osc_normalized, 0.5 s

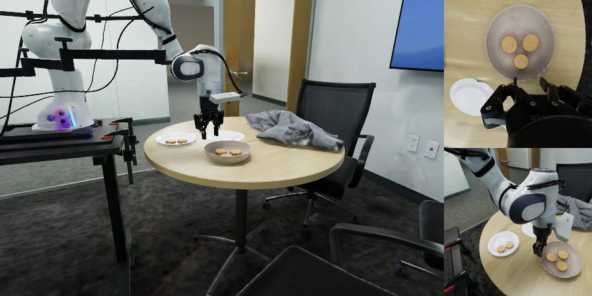R 538 -179 75, 1 -4 -100, -85 -52 1, 64. Camera 326 -1248 415, 22 91 -34, 97 -24 0

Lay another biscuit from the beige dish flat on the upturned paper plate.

[0.090, -0.088, -0.119, -0.001, 0.008, -0.053, -0.44]
